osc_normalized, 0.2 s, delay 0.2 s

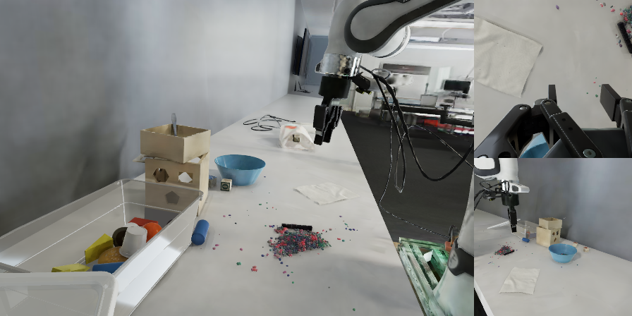R 209 333 202, -2 7 -100, -93 36 5, 51. Camera -619 355 371, 93 24 -29, 27 -96 7

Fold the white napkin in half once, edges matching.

[0.110, 0.021, -0.251, -0.030, 0.008, -0.211, 0.21]
